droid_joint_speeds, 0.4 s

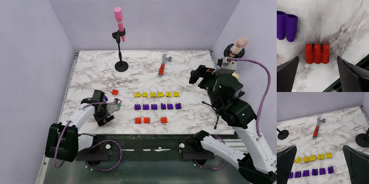R joints 33 45 73 -38 35 17, 242 -251 403, 99 -4 -15, -7 -98 -18, 87. L joints -11 69 32 -44 10 50, 169 270 20, 13 -20 -97, -88 -47 -2, 68. Camera -174 46 947, 51 -1 -86, -1 -100 0

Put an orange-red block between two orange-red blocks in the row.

[0.00, 0.00, 0.00, 0.00, 0.00, 0.00, 0.00, -0.01, 0.00, 0.00, 0.00, 0.00, 0.00, 0.21]
